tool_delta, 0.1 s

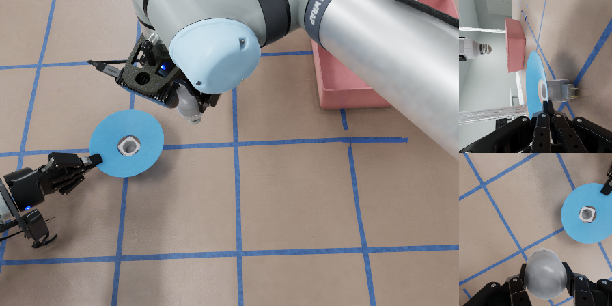R -93 577 354, -1 100 1, -90 -1 44, 50. L -305 730 310, 79 30 53, -25 95 -16, 2. Camera 798, -4 91 40, 100 4 0

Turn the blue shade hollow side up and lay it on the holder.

R500500500500500500459 L500503501500500500498
